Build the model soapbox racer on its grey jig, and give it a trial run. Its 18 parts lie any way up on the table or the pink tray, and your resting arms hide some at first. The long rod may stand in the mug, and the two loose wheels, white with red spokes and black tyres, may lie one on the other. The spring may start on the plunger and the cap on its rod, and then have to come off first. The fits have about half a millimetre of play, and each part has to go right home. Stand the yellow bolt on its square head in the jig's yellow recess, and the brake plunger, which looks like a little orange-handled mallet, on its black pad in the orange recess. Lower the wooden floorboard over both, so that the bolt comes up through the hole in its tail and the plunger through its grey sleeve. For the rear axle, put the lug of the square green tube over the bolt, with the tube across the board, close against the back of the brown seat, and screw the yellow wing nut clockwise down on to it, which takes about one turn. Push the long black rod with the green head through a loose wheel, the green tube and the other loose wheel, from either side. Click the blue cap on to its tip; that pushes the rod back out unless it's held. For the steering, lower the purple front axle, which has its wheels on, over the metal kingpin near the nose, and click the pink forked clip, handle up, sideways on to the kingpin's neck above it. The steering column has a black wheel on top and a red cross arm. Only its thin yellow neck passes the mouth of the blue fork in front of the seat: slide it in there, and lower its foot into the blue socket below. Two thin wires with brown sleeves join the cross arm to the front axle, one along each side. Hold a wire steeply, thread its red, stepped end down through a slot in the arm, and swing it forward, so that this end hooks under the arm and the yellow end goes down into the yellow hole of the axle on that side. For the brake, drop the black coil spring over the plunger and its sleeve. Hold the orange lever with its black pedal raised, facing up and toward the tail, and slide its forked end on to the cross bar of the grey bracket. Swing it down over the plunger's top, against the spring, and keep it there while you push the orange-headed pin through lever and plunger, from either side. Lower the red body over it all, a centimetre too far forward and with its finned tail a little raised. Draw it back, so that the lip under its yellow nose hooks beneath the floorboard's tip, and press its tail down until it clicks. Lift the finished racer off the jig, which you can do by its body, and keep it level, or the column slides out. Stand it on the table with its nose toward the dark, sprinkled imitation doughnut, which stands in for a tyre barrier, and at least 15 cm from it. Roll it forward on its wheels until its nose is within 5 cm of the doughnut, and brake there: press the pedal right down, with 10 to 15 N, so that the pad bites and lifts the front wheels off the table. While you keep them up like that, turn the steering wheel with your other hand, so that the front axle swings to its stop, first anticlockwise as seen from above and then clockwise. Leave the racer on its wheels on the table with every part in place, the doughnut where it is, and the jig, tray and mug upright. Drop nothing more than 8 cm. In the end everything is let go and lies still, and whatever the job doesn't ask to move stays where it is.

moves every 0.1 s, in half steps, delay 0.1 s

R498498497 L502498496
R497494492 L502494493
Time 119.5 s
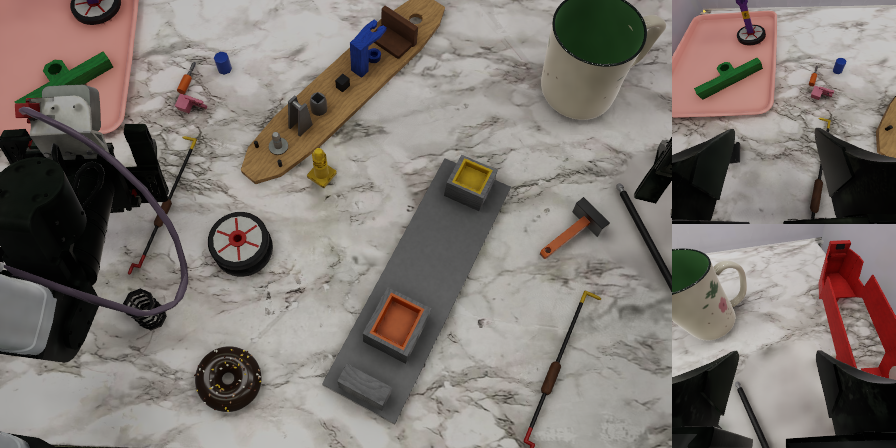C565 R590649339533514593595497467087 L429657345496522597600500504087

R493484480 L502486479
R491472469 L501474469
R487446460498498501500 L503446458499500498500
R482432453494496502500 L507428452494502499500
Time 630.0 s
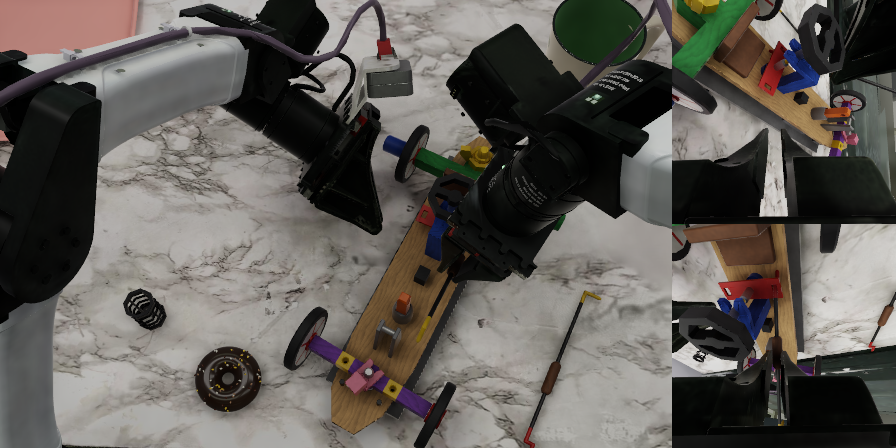C565 R520645306485598513580520443010 L497653321580544459500432427013

R494506492508498497491
R494506492506498498491
R493506490
R493506490
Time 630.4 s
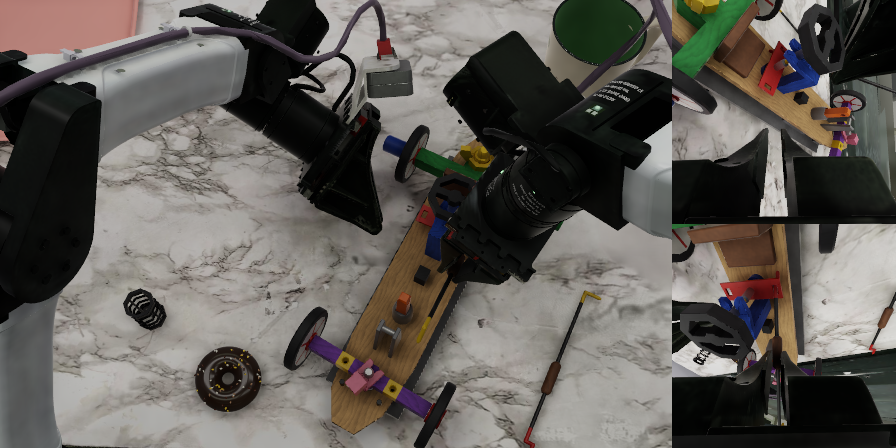C565 R520645306487598516580520443010 L497653321580544459500432427013

R493506490
R494506492
R494506492
R494506492
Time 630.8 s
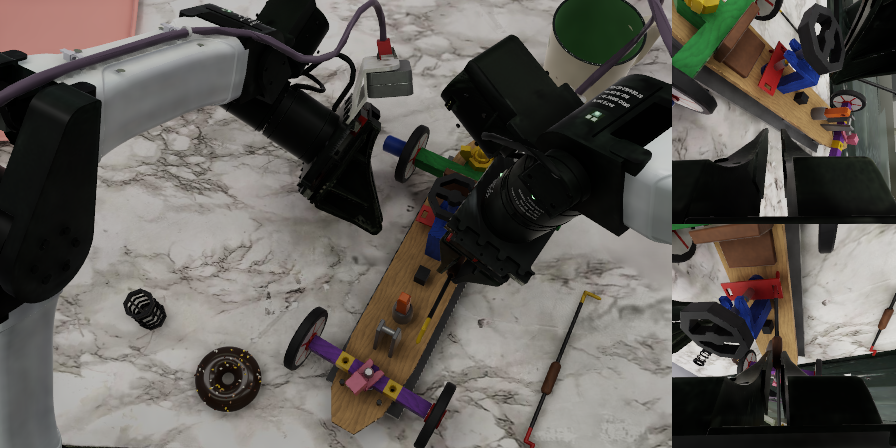C565 R520645306487598518580521443010 L497653321580544459500432427013

R494506492
R494506492
R494506492
R494506492
R494506492
R494506492
R495504494
R496504495497496502491
R496502495494496505491
R498500497489496506491
R499498498486494508491
R499496498483492508491
R499496498482492509491
R499494498482492509491
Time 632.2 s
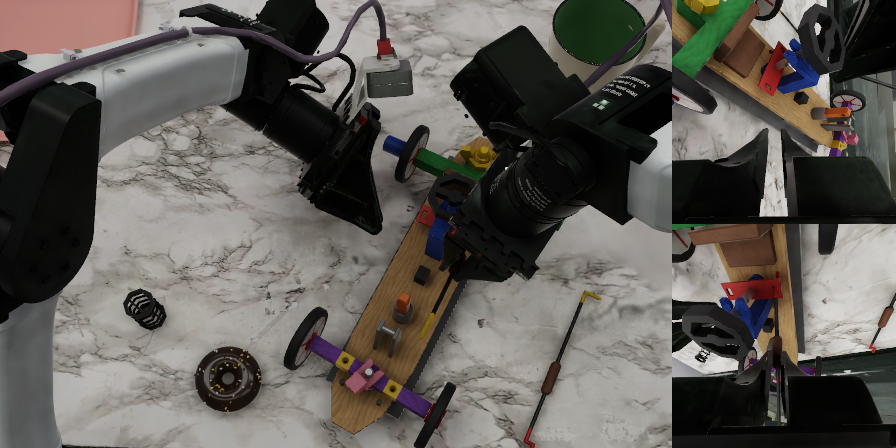C565 R520645306485598514580521443010 L497653321580544459500432427013

R499494498480494510491
R499492498480494510491
R499492498478496511491
R497490500478496511491
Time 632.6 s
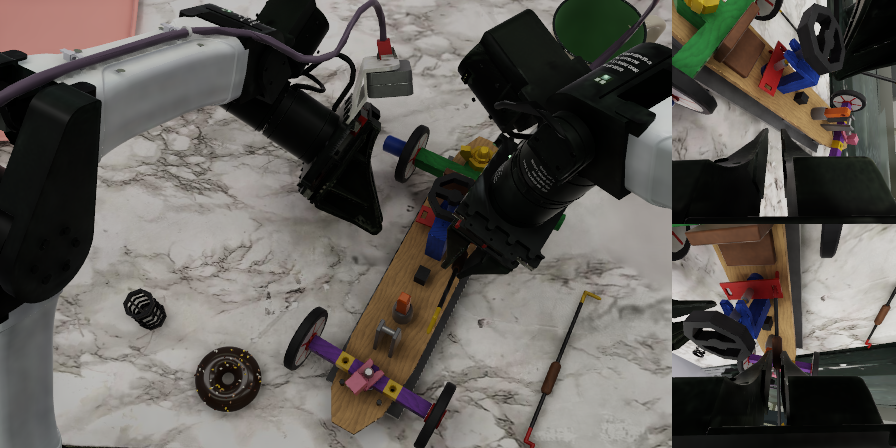C565 R521644307482598508581519444010 L497653321580544459500432427013

R497490500478496511491
R497488500478496511491
R499488498478496511491
R499488498478496511491
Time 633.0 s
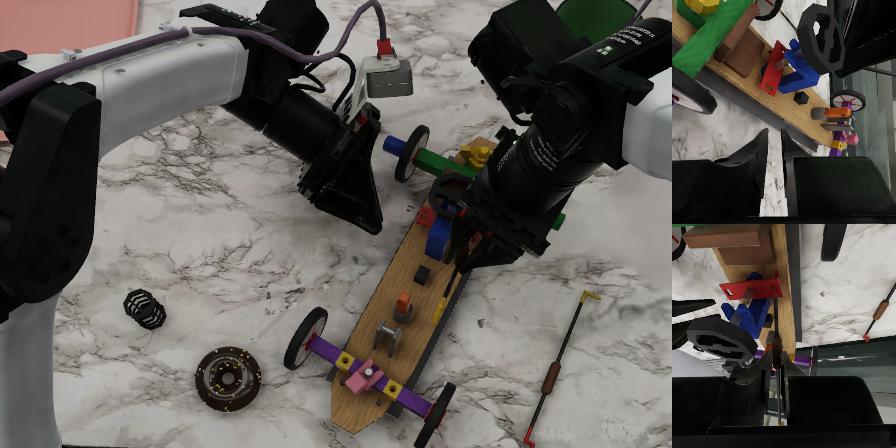C565 R521643307479598501581518444010 L497653321580544459500432427013

R499488498480496513491
R499488498480498513491
R498488497481498512491
R496488498484498509491
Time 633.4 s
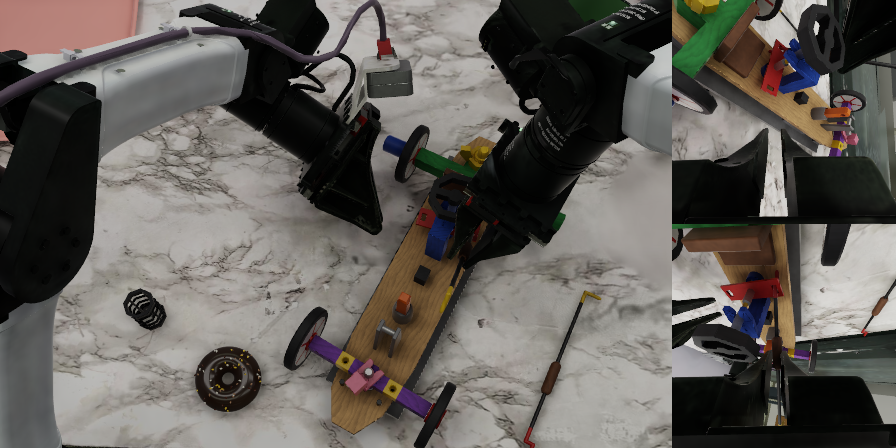C565 R522642308476597494581517444010 L497653321580544459500432427013

R495490496488498507491
R495492496490500507491
R495492496490500507491
R495492496492502506491
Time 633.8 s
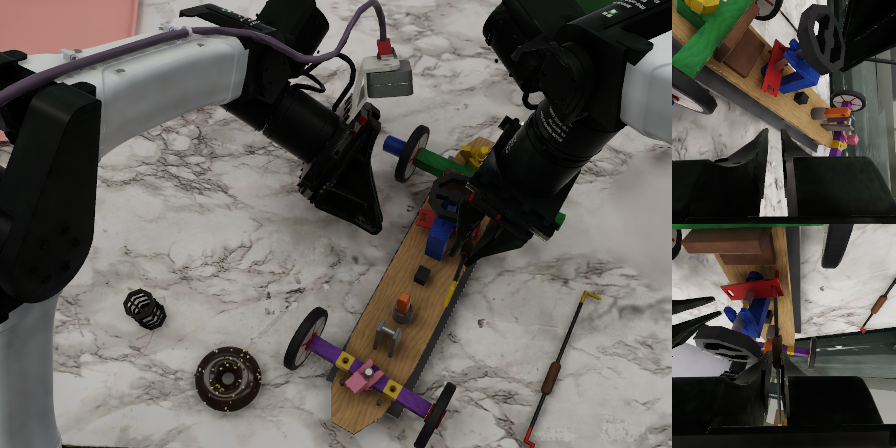C565 R522642308475596492582517445010 L497653321580544459500432427013

R494492495492502506491
R494494495494500505491
R496494495
R498496497
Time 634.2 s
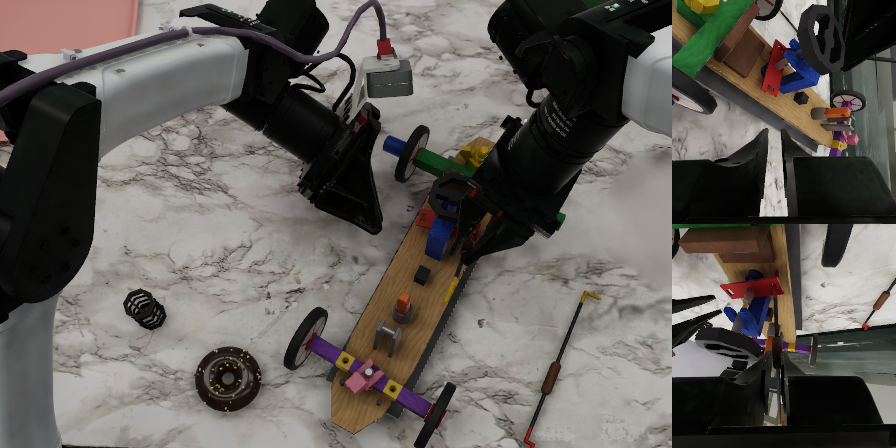C565 R522642308473596489581517444010 L497653321580544459500432427013

hold
hold
R499498506
R500498507
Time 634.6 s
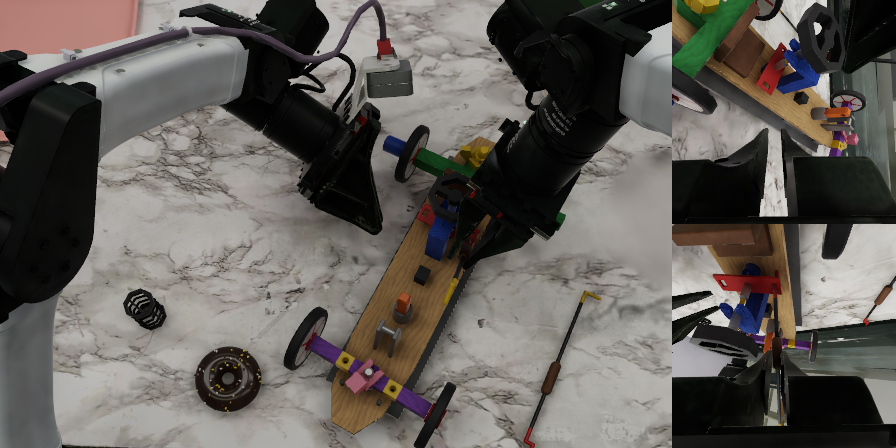C565 R521641307472595486581516443010 L497653321580544459500432427013

R500498507
R500498507
R500498507
R502498506
R499498506
R498498504506502498491
R497498502506504498491
R496498501506506495491
R494496499508506494491
R493496500508508494491
R494496499509510496491
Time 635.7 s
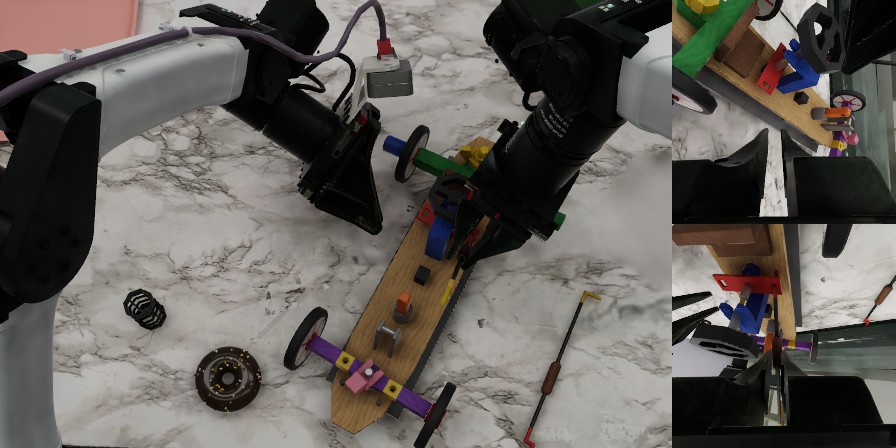C565 R521641307473596487581515443010 L497653321580544459500432427013

R494494499509512496491
R494494499512512496491
R495494496510512497491
R494496495510512497491
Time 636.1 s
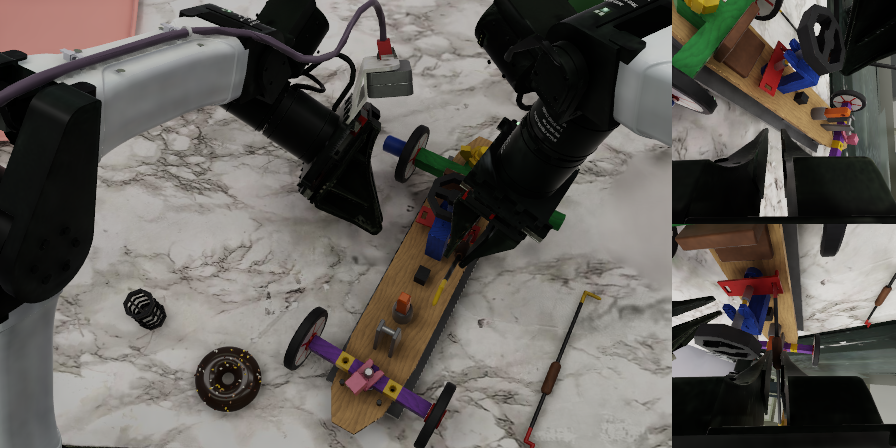C565 R521641308477597491579514441010 L497653321580544459500432427013

R494498495508512497491
R494498495508512497491
R494498495508512497491
R495498496509510498491
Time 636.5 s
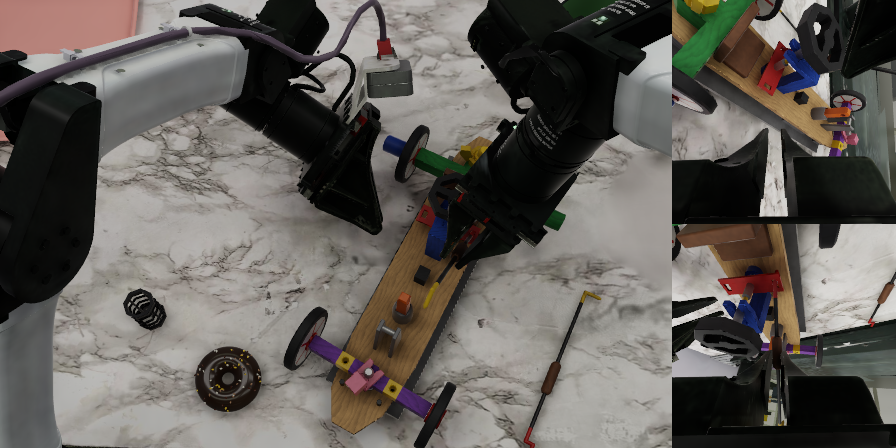C565 R520641307479597494578513438010 L497653321580544459500432427013

R495496496507510500491
R496498495506508501491
R496498495506506501491
R498498494504504502491
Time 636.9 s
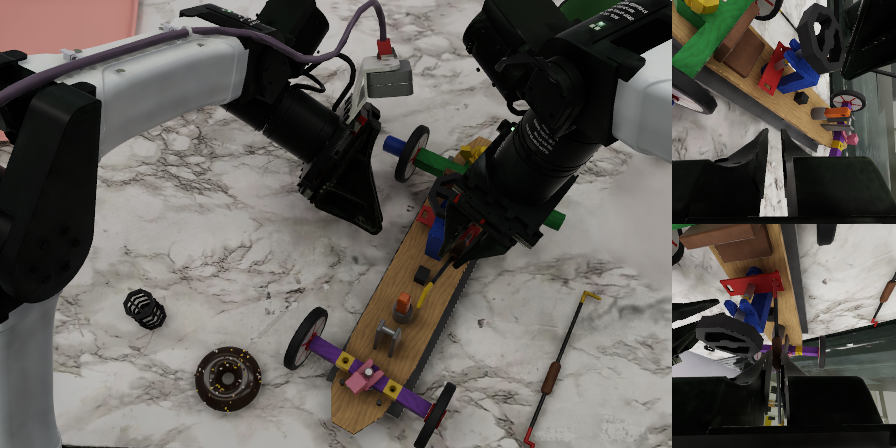C565 R519641307480598496576513436010 L497653321580544459500432427013

R498496494
R499498498
hold
hold
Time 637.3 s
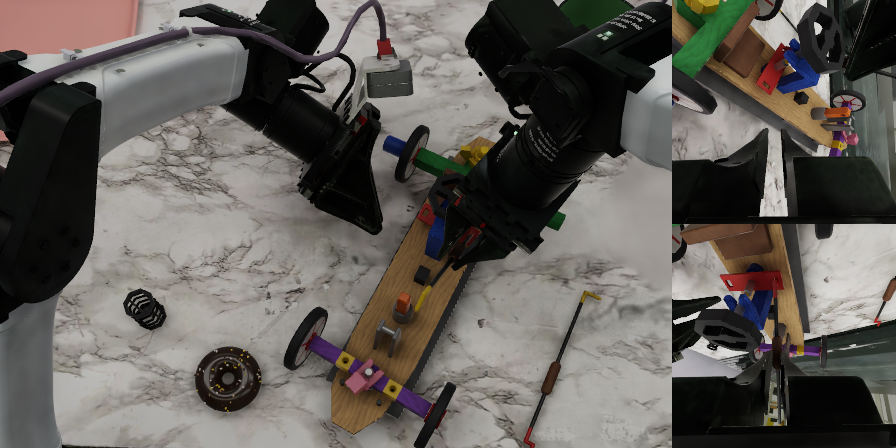C565 R519641307479598498575515435010 L497653321580544459500432427013

hold
R500502500502500499491
hold
R500504500503500498491
R500502500506500498491
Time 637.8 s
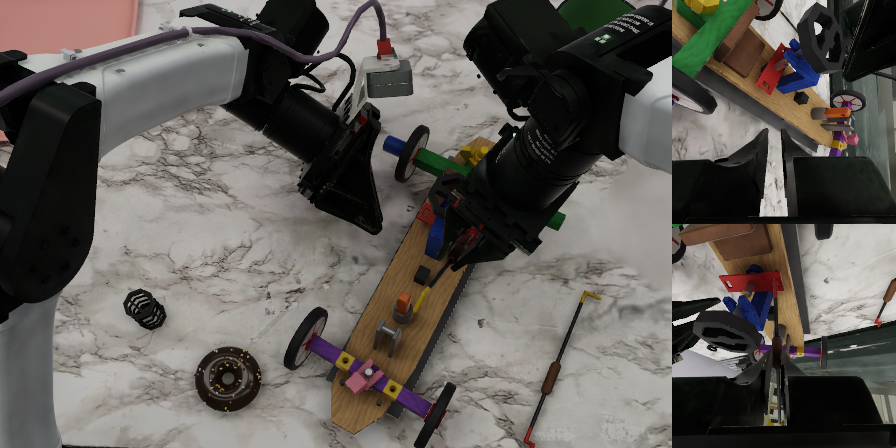C565 R519641307479598499575515435010 L497653321580544459500432427013

R500502500506500498491
R501502502508500497491
R500502503508502497491
R500502503506502495491
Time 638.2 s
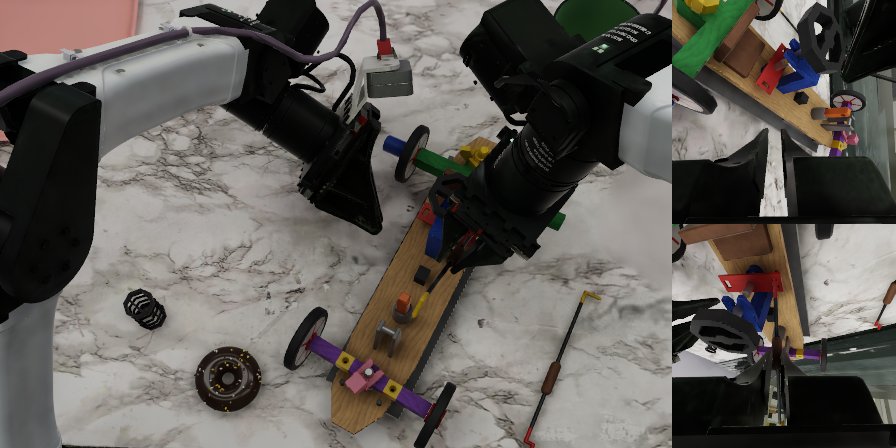C565 R519642307480598501575516436010 L497653321580544459500432427013

R498502501506502495491
R500502503508500497491
R501502502508500497491
R501502502508500497491
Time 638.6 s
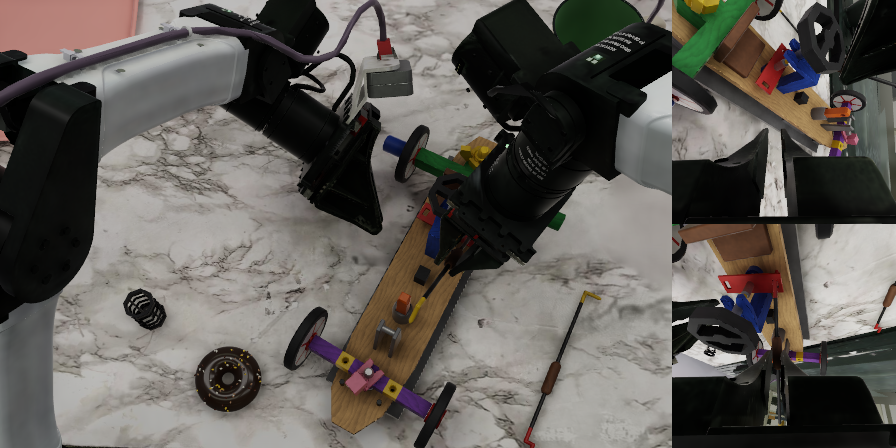C565 R519642306483598504575516436010 L497653321580544459500432427013

R501502502508500497491
R500502503508502497491
R500502503509502496491
R500502503508502494491
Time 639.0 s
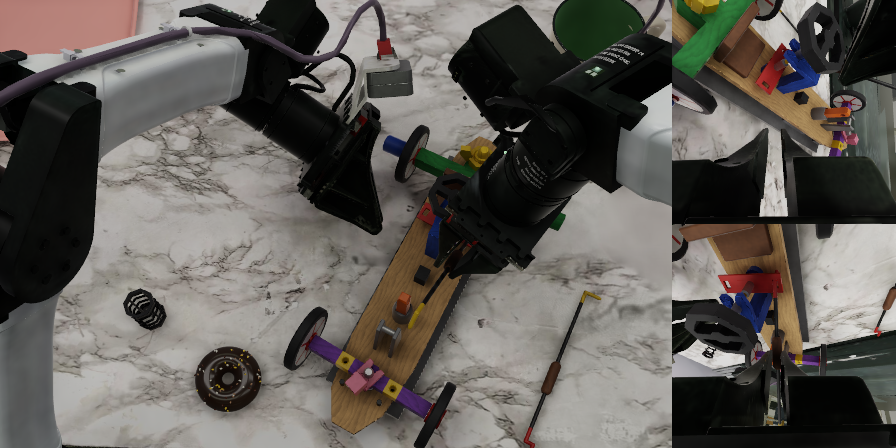C565 R519643306484598507576517437010 L497653321580544459500432427013

R500502503508500494491
R501502502508500497491
R501502502508500497491
R501502502508500497491
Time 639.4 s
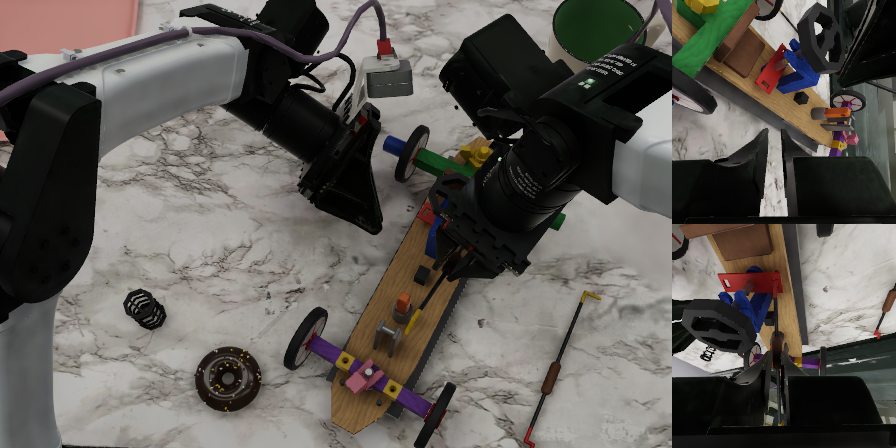C565 R518643305486599509576517438010 L497653321580544459500432427013

R500502503509502496491
R501504504509502496491
R501504504509502496491
R501502504509502496491
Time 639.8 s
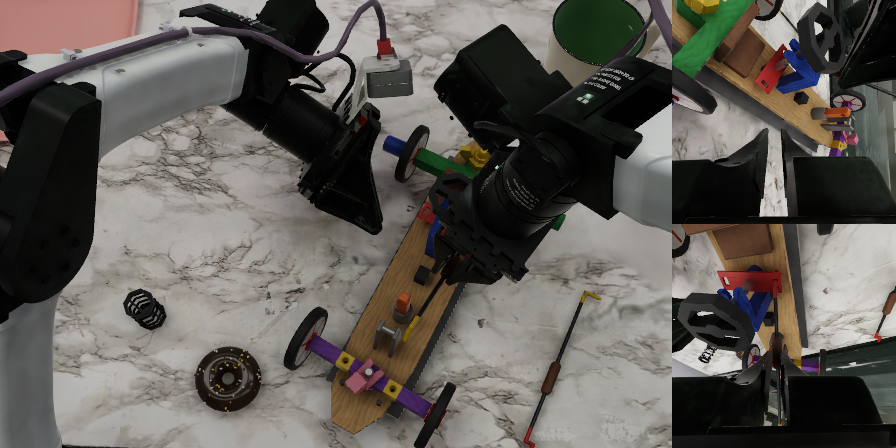C565 R518644305487598513577518439010 L497653321580544459500432427013

R501502504508500494491
R501502504508500494491
R501502504509500496491
R501504504508502497491
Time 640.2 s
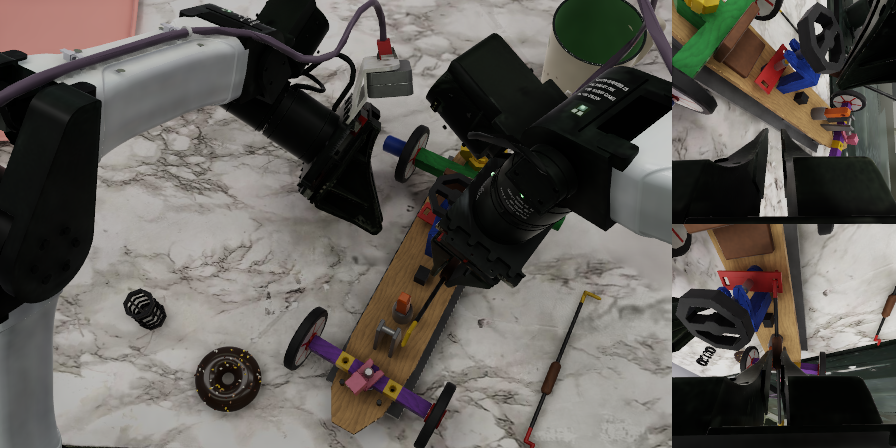C565 R518644305489598515578518439010 L497653321580544459500432427013

R502504503508502497491
R502502506509502496491
R502502506509500496491
R502502503509500496491
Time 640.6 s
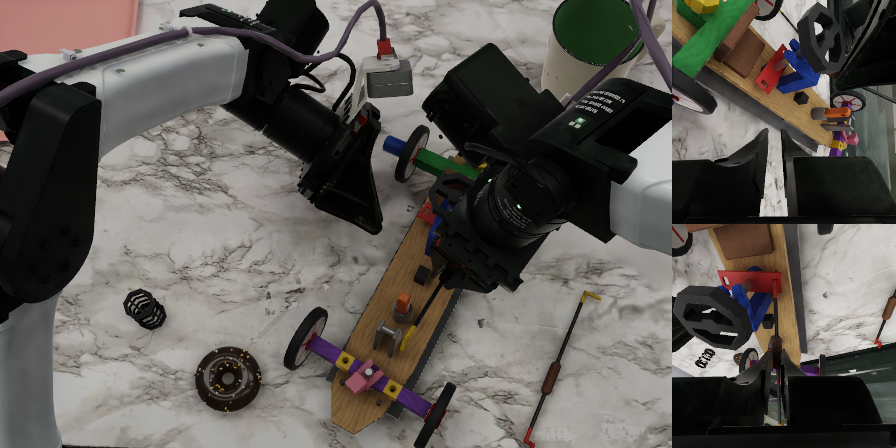C565 R518645304491598518578519440010 L497653321580544459500432427013

R502502506509500496491
R502504506509502496491
R502504506508502494491
R502504506509502496491
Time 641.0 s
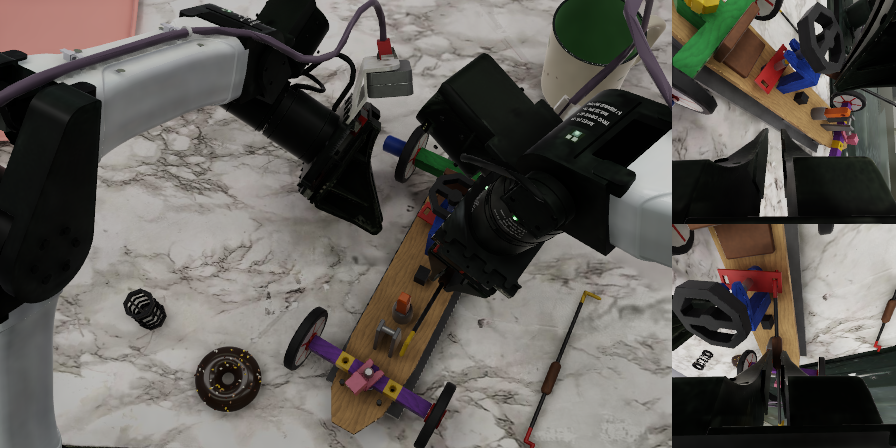C565 R518645304492597521579519441010 L497653321580544459500432427013

R501502504509500496491
R502502503509500496491
R502502503506500495491
R502502506505502496491
